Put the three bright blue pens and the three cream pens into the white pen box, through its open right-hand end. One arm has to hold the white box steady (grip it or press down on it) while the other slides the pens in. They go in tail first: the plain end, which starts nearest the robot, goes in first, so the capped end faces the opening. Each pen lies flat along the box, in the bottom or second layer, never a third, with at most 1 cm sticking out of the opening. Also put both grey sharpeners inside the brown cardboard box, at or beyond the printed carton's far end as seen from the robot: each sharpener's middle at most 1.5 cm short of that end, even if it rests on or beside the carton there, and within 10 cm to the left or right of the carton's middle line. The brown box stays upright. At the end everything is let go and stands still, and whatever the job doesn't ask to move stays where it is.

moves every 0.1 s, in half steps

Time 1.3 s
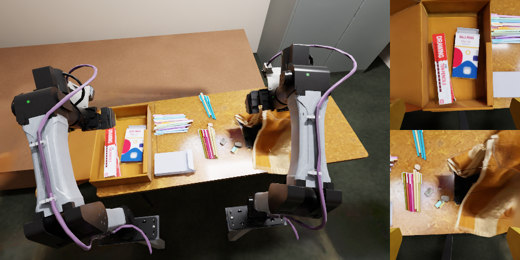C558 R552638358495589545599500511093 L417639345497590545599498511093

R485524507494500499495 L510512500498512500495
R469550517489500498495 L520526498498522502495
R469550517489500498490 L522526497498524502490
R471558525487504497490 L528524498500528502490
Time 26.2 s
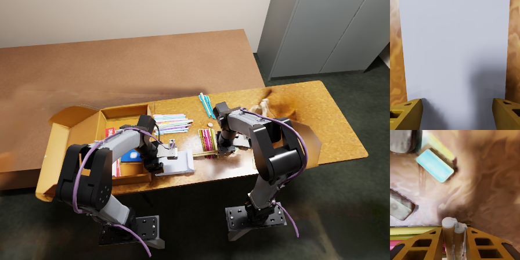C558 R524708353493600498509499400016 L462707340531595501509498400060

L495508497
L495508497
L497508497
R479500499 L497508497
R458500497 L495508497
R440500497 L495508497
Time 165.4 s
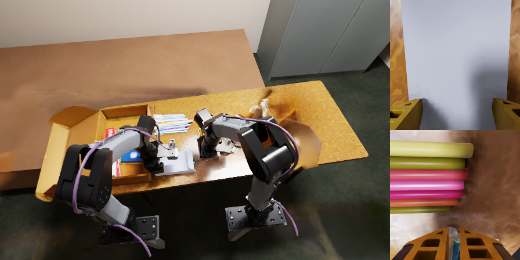C558 R503711348477597495517499401006 L462707340531595502510499400060

L495506497
L495506495
L495506497
L495506497
L495506497
R502506498498498500500 L495506497
R500512498 L495506495
R500518498 L495506495
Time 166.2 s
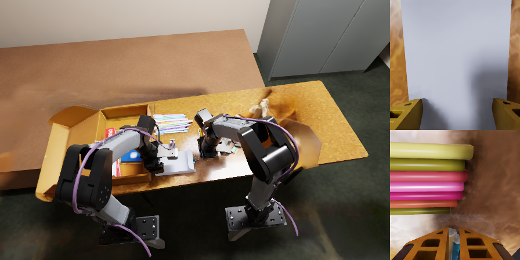C558 R503711348476597495517499401006 L462707340531595502510499400060

R498522498 L495506497
R498520498 L495506497
R498518498 L495506497
R489516496496498501500 L495506497
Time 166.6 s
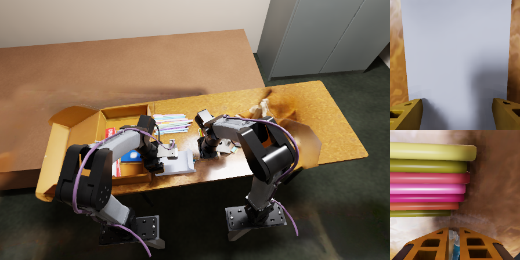C558 R503712348475597496517500402006 L462707340531595502510499400060

R478516495497500503500 L495506497
R472516492495502503500 L495506497
R466514493495504505500 L495506497
R461514490493504506500 L495506495
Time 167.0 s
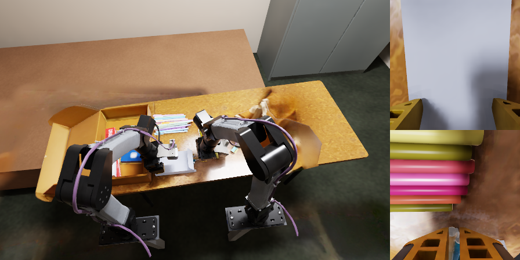C558 R500712348473596496517501402006 L462707340531595502510499400060

R459512493494506508500 L495506497
R458510495494506508500 L495506497
R456510496495506507500 L495506495
R465510498495504505500 L495506497
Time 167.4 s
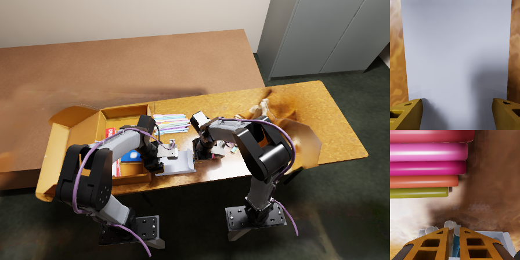C558 R496712347470595495516500401006 L462707340531595502510499400060

R473510500497504503500 L495506497
R477510499 L495506497
R477512499 L495506495
R490506500 L495506497
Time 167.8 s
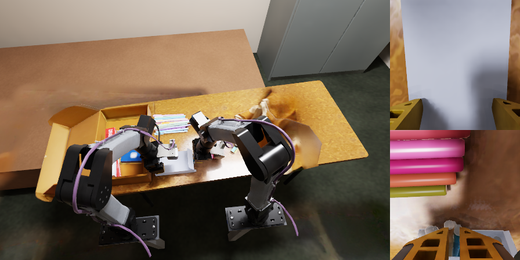C558 R496712347470595495514500401005 L462707340531595502510499400060

R503500503496498499500 L495506497
R515494513499498494500 L495506497
R525490527499498488500 L495506497
R524494532499498488500 L495506495
